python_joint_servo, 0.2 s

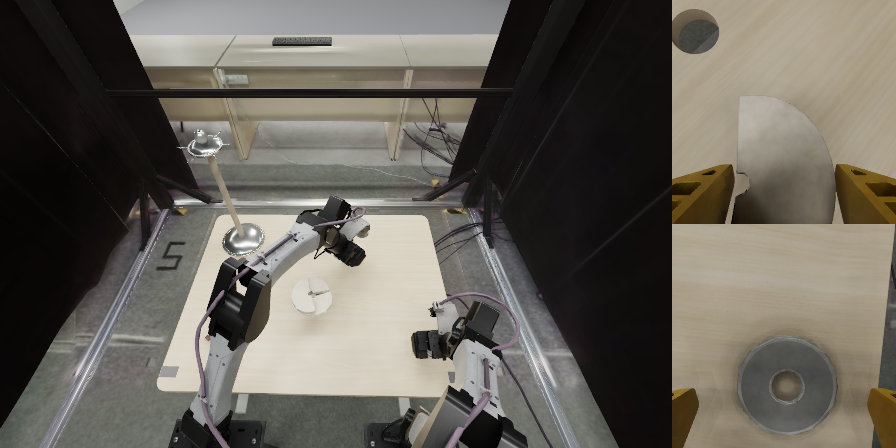R joints -34 71 31 -31 -15 -37, 220 -315 42, 40 4 -91, 9 -100 -1, 94. L joints -29 131 112 -43 16 12, 463 -91 98, 28 -45 -85, -74 -67 12, 55. Camera -43 -57 830, 64 2 -76, 2 -100 -1
right.servo_j([-0.594, 1.244, 0.536, -0.542, -0.258, -0.642])
right.gripper.move(0.094)
left.servo_j([-0.515, 2.280, 1.951, -0.743, 0.271, 0.217])
left.gripper.move(0.055)

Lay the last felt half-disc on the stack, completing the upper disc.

left.servo_j([-0.578, 2.160, 1.887, -0.788, 0.059, -0.021])
left.gripper.move(0.014)
